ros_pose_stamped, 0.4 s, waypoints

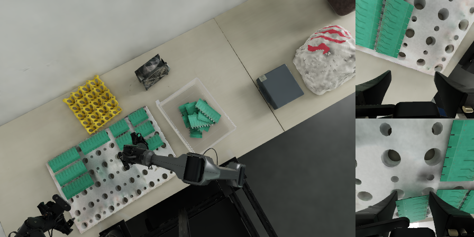R 288 -6 55, 6 -17 -98, 100 1 6, 58. L 203 407 128, -1 0 -100, -93 -38 1, 82. Camera 194 -121 1111, 13 -8 -99, -48 -88 0
right_pose: {position: {x: 0.2877, y: -0.0062, z: 0.0550}, orientation: {x: 0.704, y: 0.704, z: -0.042, w: 0.082}}
right_gripper: {position: 0.0582}
left_pose: {position: {x: 0.2028, y: 0.4073, z: 0.1275}, orientation: {x: 0.830, y: -0.558, z: -0.006, w: 0.004}}
left_gripper: {position: 0.0816}

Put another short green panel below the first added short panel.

right_pose: {position: {x: 0.2929, y: -0.0058, z: 0.0514}, orientation: {x: 0.703, y: 0.705, z: -0.044, w: 0.084}}
right_gripper: {position: 0.0177}
left_pose: {position: {x: 0.2030, y: 0.4073, z: 0.1276}, orientation: {x: 0.830, y: -0.558, z: -0.006, w: 0.004}}
